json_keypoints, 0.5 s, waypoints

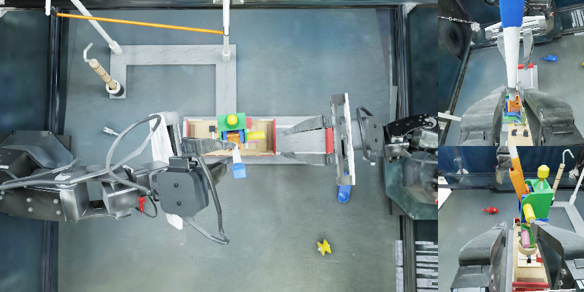R 53 -101 244, -7 98 -21, 100 8 3, 26. L 30 -2 347, 25 -84 -47, -95 -14 -27, 9. Camera -3 4 857, 8 2 -100, 1 -100 -2
{"right": {"points": [61.2, -218.4, 268.3, 29.5, -103.1, 243.0, 75.8, -99.4, 244.3]}, "left": {"points": [-0.1, 99.2, 404.0, 16.2, -4.1, 343.3, 44.2, -0.1, 351.2]}}

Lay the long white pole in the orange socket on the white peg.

{"right": {"points": [61.3, -218.3, 268.3, 29.5, -103.1, 242.9, 75.7, -99.4, 244.3]}, "left": {"points": [-56.1, 92.5, 374.7, -15.2, -7.5, 321.4, 0.6, -5.3, 333.4]}}
